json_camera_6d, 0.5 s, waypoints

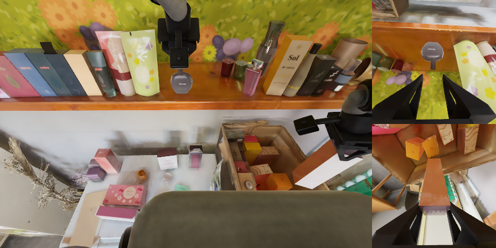R 412 69 372, 31 75 58, 33 -66 67, 47. L -19 -212 429, -1 24 97, -100 3 -2, 43. Base. Camera 671, 0 -69 -72
{"right": {"position": [0.412, 0.069, 0.372], "rotation": [-0.891, 0.017, 0.454, 0.330, -0.661, 0.673], "gripper": 0.047}, "left": {"position": [-0.019, -0.212, 0.429], "rotation": [0.030, 0.969, -0.244, -1.000, 0.027, -0.016], "gripper": 0.043}, "base": [0.000, 0.000, 0.000]}

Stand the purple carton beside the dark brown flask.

{"right": {"position": [0.381, 0.016, 0.353], "rotation": [-0.932, 0.143, 0.334, 0.136, -0.715, 0.686], "gripper": 0.041}, "left": {"position": [-0.041, -0.167, 0.428], "rotation": [0.181, 0.945, -0.271, -0.979, 0.146, -0.143], "gripper": 0.043}, "base": [0.000, 0.000, 0.001]}
